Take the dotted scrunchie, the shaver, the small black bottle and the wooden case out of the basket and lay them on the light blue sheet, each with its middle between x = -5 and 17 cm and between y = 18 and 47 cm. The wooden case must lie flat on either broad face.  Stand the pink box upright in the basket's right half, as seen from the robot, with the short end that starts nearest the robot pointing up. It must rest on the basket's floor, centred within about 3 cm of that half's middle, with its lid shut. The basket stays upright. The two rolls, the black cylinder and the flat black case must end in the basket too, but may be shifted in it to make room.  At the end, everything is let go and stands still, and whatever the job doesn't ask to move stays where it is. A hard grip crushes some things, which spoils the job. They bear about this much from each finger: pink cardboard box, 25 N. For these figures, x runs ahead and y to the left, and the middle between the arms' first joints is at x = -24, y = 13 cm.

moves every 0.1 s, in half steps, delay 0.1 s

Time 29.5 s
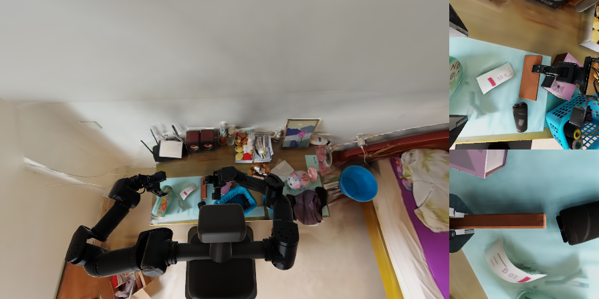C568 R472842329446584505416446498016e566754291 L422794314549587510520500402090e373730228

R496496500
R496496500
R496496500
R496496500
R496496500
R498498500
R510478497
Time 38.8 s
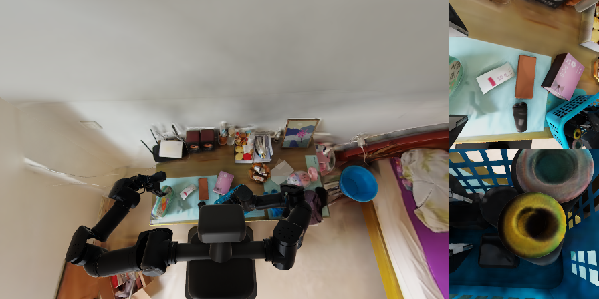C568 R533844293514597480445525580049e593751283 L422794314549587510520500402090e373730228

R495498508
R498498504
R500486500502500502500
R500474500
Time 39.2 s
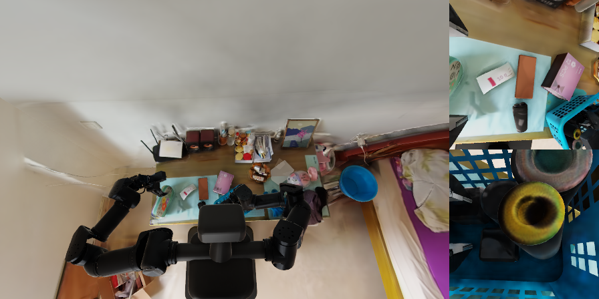C568 R532844294513597481445523580049e593751283 L422794314549587510520500402090e373730228

R504484498
R508500496
R509506489
R509508485
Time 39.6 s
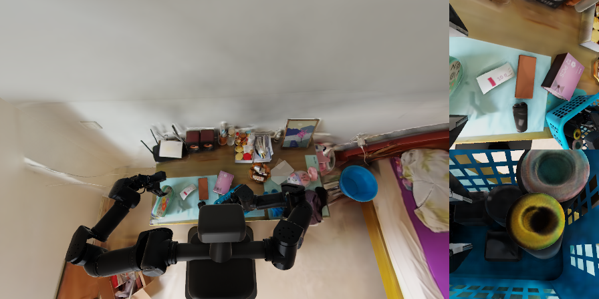C568 R532842294513598482445522581049e594750283 L422794314549587510520500402090e373730228

R505504490
R502502494
hold
hold
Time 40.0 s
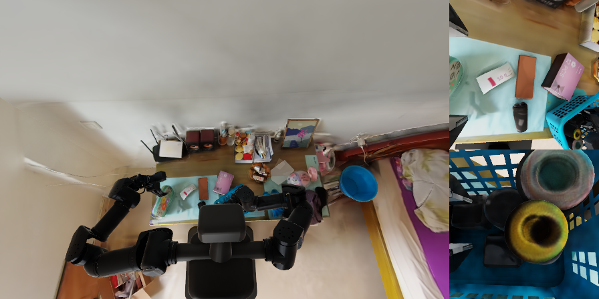C568 R533843293513597482445522581049e595751282 L422794314549587510520500402090e373730228

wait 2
R502500492
R503502486
R503510490
R502516496
R502512500
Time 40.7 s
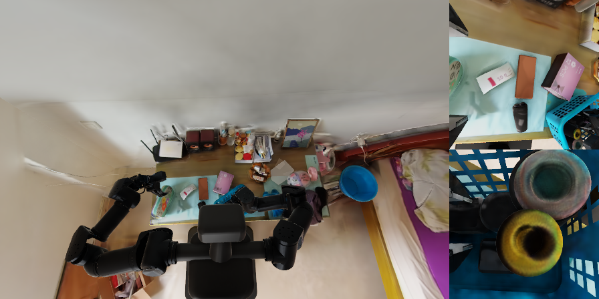C568 R533844291513598482445522580049e595751281 L422794314549587510520500402090e373730228

R500512500
R500514502
R500514502
R500514502
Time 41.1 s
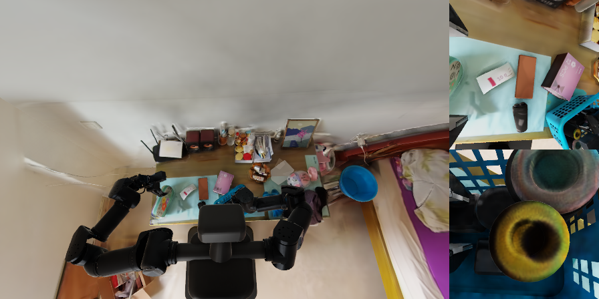C568 R533846291513597482445522580049e594752281 L422794314549587510520500402090e373730228

R498510502
hold
hold
R500500502498500500492
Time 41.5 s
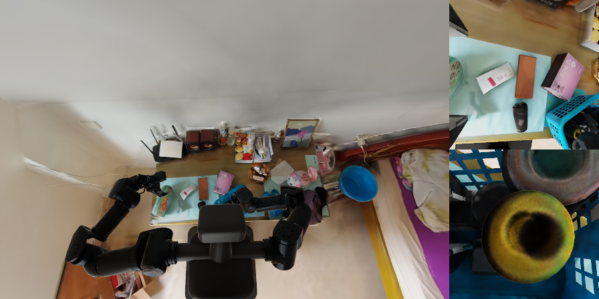C568 R533848291513597482445523580049e593753281 L422794314549587510520500402090e373730228

R500500502498500500492
R500498502500500500484
R500498502500500500484
R500498502500500500484
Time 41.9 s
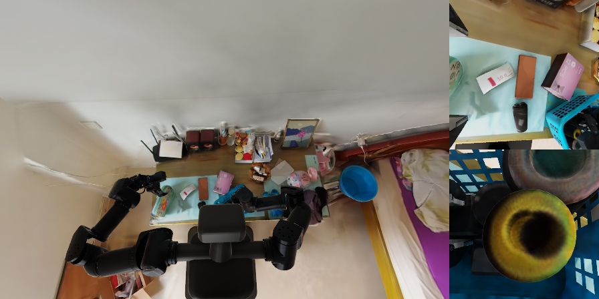C568 R533848291513597481445523580036e593753281 L422794314549587510520500402090e373730228

R500498502500500500484
R500500500500500500492
R500500500500500500492
R500500500500500500492
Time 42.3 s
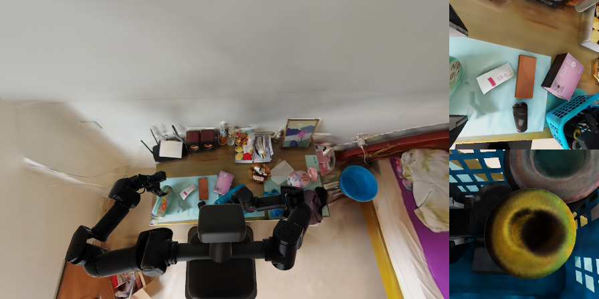C568 R533848291513597481445523580033e593753281 L422794314549587510520500402090e373730228

hold
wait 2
R498476502
R496452504
R495426510
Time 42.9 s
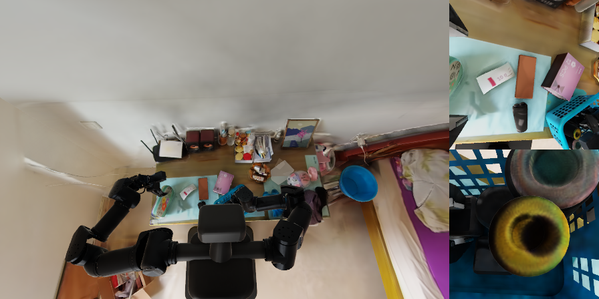C568 R533845291513597480445524580032e594751282 L422794314549587510520500402090e373730228

R497410510500502498490
R496396508500504492490
R496390508497506486490
R467400510504500494490
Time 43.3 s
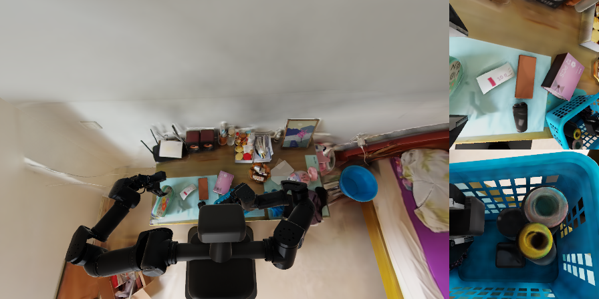C568 R533826291518596477449529581031e595745287 L422794314549587510520500402090e373730228

R439412516512494501490
R426450509512488507490
R423482511515484513490
R428496506515486513490e451496523
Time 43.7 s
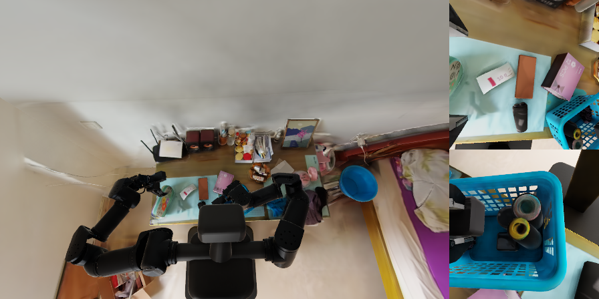C568 R522812294517597485445522581031e586741295 L422794314549587510520500402090e373730228

R428500506515486515490e451498521
R426500509515484515490
R428500504513486513490
R428504504515486513490
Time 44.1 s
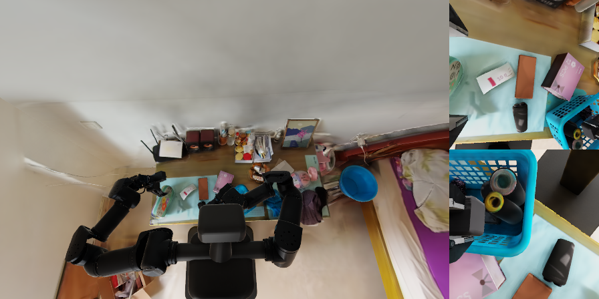C568 R507812296507600497436507576031e578741298 L422794314549587510520500402090e373730228

R428506500515486515490
R430506500513486515490
R430510498513486515490
R428514496513486515490
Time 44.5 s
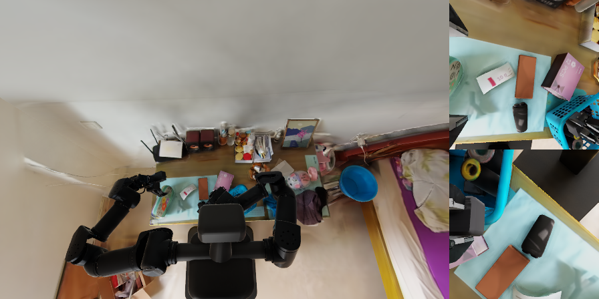C568 R492812297495600509429491570031e570744299 L422794314549587510520500402090e373730228

R436516494511486513490e475532482
R435518492511486515490e482536475
R435524488509486517490
R439522488507488516490
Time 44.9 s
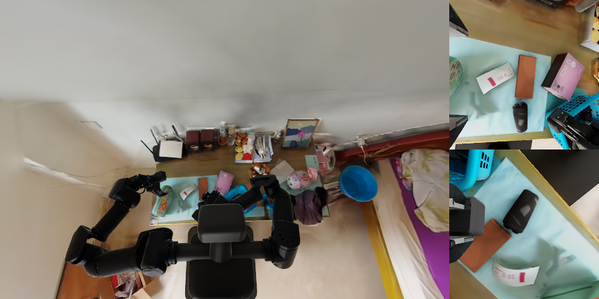C568 R478815297482597517424475560031e564750296 L422794314549587510520500402090e373730228

R441526490507488518490
R435530488509486519490
R447530485509488515490
R447532483507488518490
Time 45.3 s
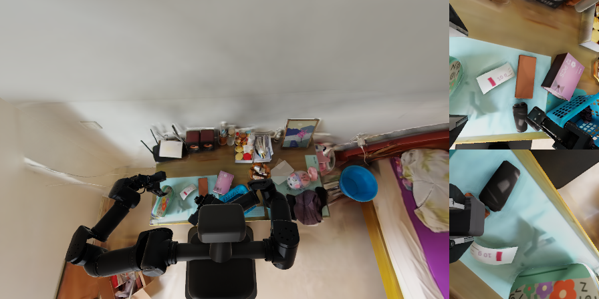C568 R465820296467592522423461550031e561755291 L422794314549587510520500402090e373730228

R443538481507486520490e492536462
R449538483507488516490e490536463
R449538481505488516490
R441536482507486520490
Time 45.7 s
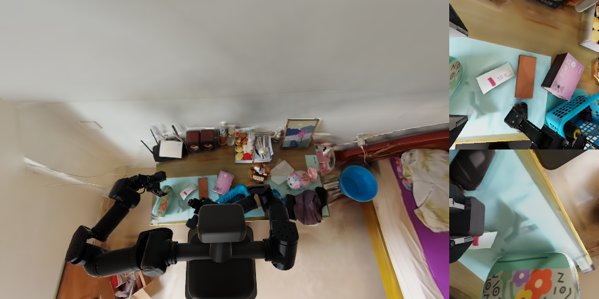C568 R453826293453585523424447539031e559760286 L422794314549587510520500402090e373730228

R449534485507488516490
R451538481507488516490
R447536483507488518490e476526463
R455538483505488514490e478526461
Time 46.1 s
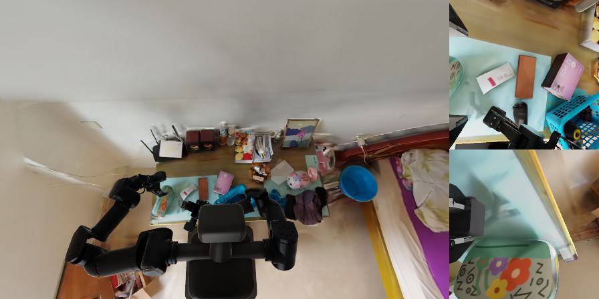C568 R442832291439576523429435527031e554764282 L422794314549587510520500402090e373730228

R471526488502494508490
R486526493
R490528495500500502490
R496532494
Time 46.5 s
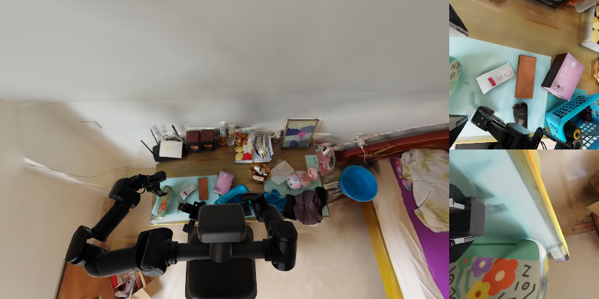C568 R436838289434572523432430523031e551767277 L422794314549587510520500402090e373730228

R498528494500498502490
R498520494e499512478
R498518496e499514476
R500518496
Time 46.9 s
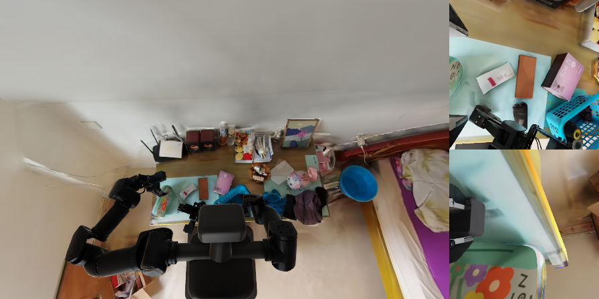C568 R435842289433571522433429521031e549768274 L422794314549587510520500402090e373730228

R498518496
R496516496
R498510496
R500506496
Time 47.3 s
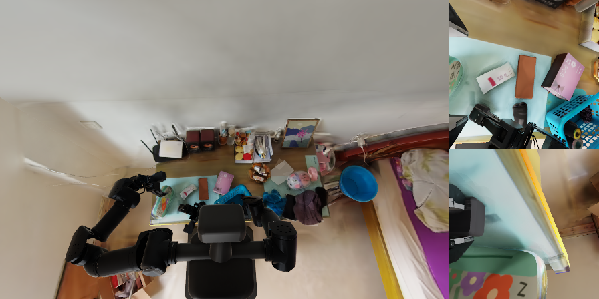C568 R435845289433571522433429522031e548769272 L422794314549587510520500402090e373730228

R498502496
R498502496
R500502496e503506490
R500502496e503506490
